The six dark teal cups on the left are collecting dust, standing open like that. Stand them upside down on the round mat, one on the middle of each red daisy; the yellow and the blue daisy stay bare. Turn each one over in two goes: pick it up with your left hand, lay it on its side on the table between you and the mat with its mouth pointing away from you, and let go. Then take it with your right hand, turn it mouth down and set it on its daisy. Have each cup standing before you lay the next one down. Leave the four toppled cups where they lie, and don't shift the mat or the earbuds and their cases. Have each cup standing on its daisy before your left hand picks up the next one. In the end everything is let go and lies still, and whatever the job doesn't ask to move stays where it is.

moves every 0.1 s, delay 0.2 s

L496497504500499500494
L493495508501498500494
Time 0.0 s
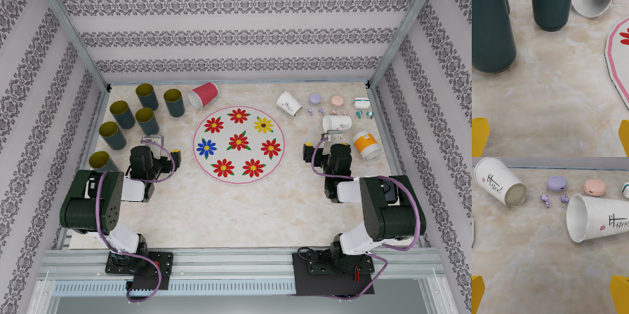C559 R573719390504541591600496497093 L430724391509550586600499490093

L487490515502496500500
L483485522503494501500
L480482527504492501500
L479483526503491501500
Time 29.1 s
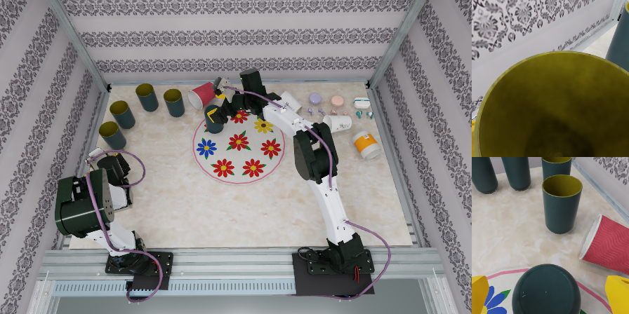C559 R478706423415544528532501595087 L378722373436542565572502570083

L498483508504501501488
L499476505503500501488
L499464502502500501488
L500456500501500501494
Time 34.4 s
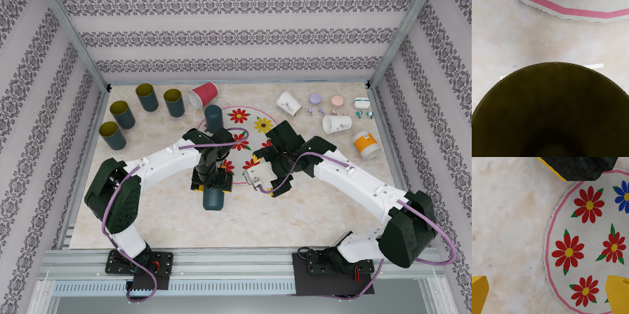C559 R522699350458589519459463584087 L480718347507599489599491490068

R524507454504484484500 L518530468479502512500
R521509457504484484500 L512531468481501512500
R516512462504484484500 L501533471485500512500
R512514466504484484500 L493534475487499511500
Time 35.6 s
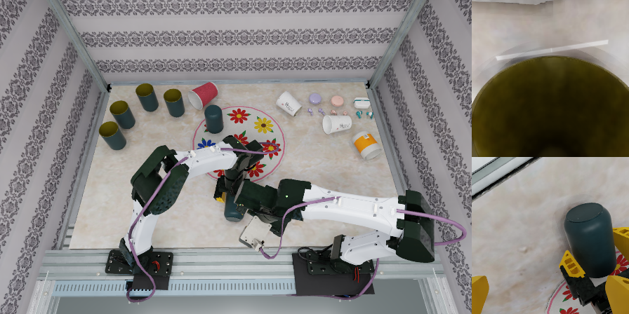C559 R516707322481596519413475543087 L495732342501596473599495486083

R479511500512487490500 L486480483500499508500
R482510502512488490500 L486466486507498507500
R488507503510491492500 L486461490509498507500
R492504504510492492500 L483454496512498506500
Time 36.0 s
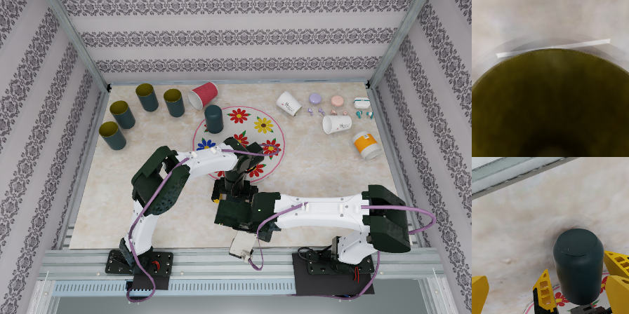C559 R507713320488596526406481528087 L495731340500596472599496487092

R494503505509492492500 L478456501513497508500
R494504505509492491500 L476455505514497508500
R498503504508494492500 L479463504512498508500
R501501506507495492500 L475465508512498507500
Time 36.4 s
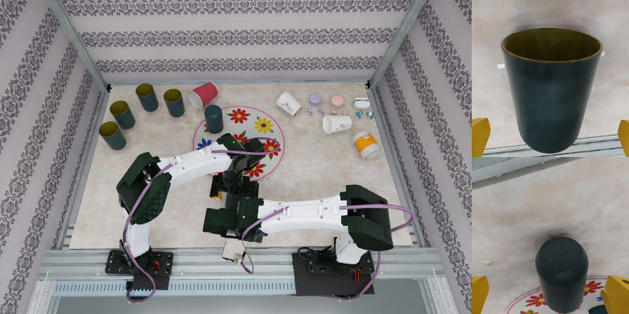C559 R500716321491594533403484519087 L494717341502599487599496490092

R503499509507495492500 L470467513513498508500
R503499511508495491500 L466464518515498508500
R505499509507496491500 L470467516513498507500
R507498509506497491500 L469466520514498506500
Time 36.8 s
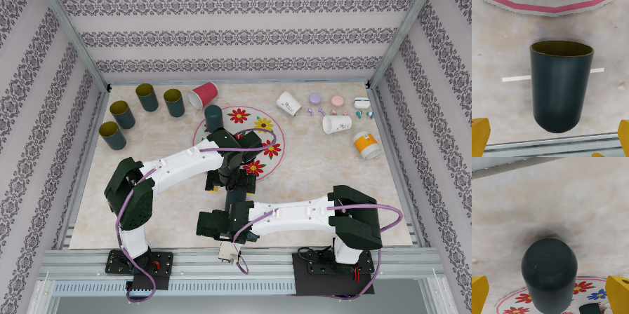C559 R498717323492593536402486516087 L492709344502600497599498490092

R508497509505498491500 L467466521514498506500
R509497510505498491500 L465465522514499507500
R512498509504498490500 L469468519513500506500
R514498507503498490500 L471471516510501506500
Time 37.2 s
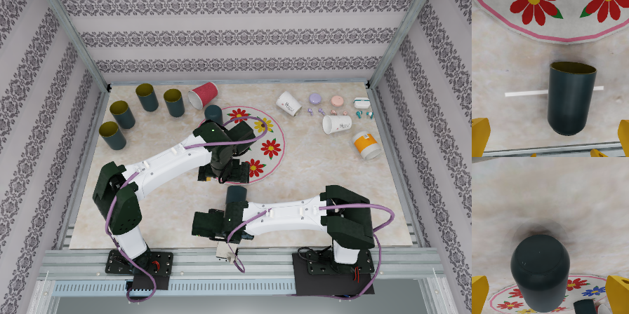C559 R495718325494591540402487514087 L487700351502599510600498494092

R515498507503499490500 L474476512508501507500
R516497507503500490500 L475479511507501507500
R517498507502500490500 L477480509506501506500
R518498507502500489500 L478482506505501506500
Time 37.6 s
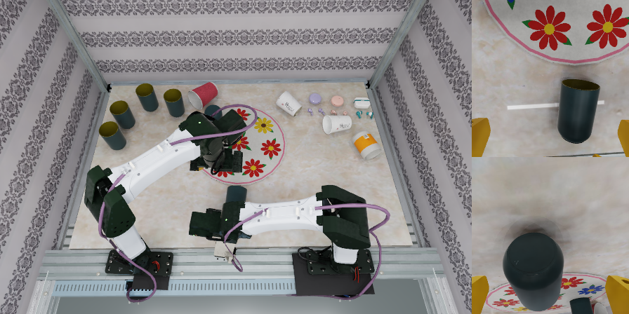C559 R494718325494591541402488512087 L482693356502598520600499495092

R519498507502500489500 L480483505504501506500
R519498506502500489500 L482485503504501506500
R519498507502500489500 L484488502503501505500
R519499509501500488500 L485491500503500505500
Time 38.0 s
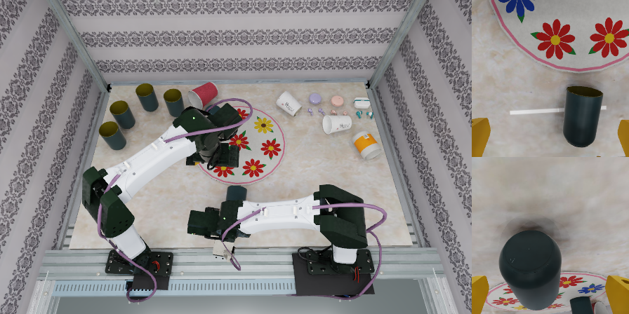C559 R494718326495591542402489513087 L480689359502597523600500495092

R519501510501500489500 L486492499502500505500
R519503509501500489500 L486492499502500505500
R520502505501499489500 L486492499502500505500
R519501503501499490500 L487492499502500505500
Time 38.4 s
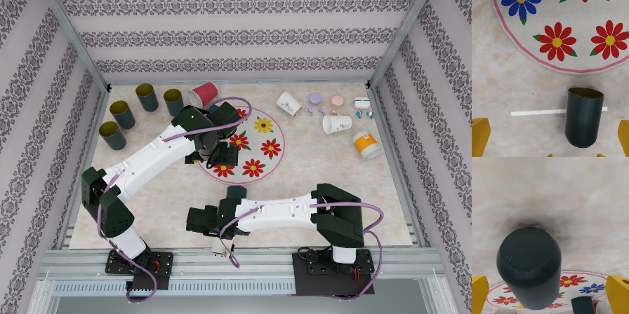C559 R493718328497591542402490514087 L479689360501597523600500495092

R518500503501499491500 L489493499502500504500
R518499503501499491500 L492495499502500503500
R518499503501499491500 L495498500
R518499503501499491500 L498501500
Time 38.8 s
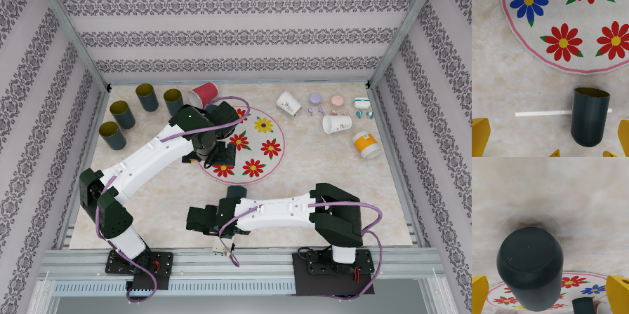C559 R494719329498591542401491514087 L477687359498597525600503495092

R518499502501499491500
R515500501501500492500 L501502500
R512500500501500494500 L501502500
R507500500500500497500 L501502500
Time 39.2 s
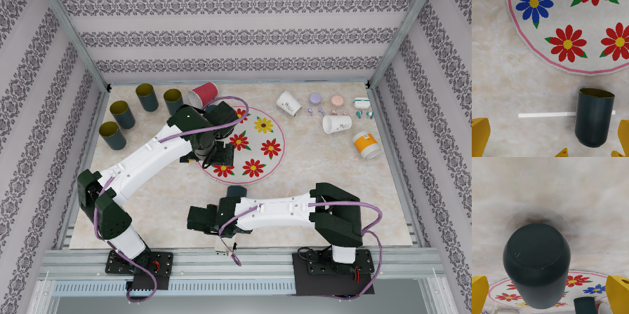C559 R496718329501590543401495513087 L476686359497596526600505495092

R503500500 L501502500
L501502500
hold
L501502500
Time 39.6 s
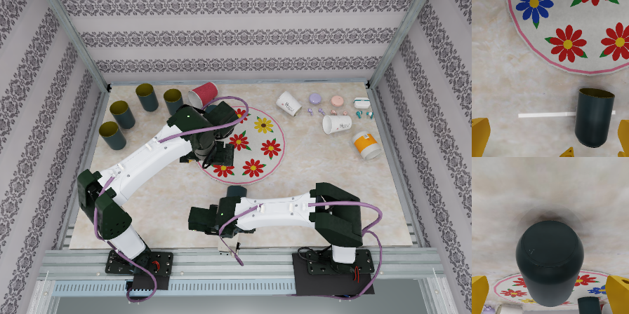C559 R498718329504590543401499513087 L476686359497596526600505495092

L501502500
R500508506
R500515513
R500526520
R497535524500498501500
R494537520500497502500
